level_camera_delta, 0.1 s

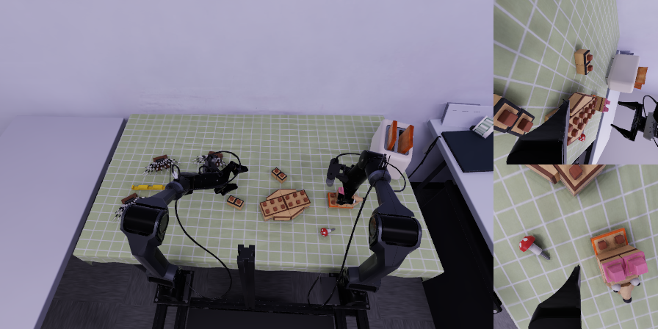R 334 895 498, -11 99 10, 36 -5 93, 91. L -51 877 550, 78 50 39, 44 -87 23, 91. Camera 1016, -2 82 57, 100 2 0

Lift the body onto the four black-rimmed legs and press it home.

R461492488501524506501 L500500500500500500501
